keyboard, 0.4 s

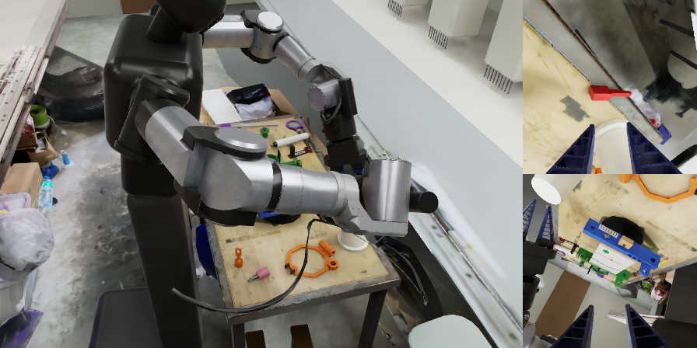R 142 662 756, -16 68 71, -75 39 -53, 30. L 256 824 989, 27 91 -31, 90 -35 -25, 30. Camera 905, 0 62 79, 100 0 0

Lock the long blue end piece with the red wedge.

L> a3 f10 s4 k4 q27 j8
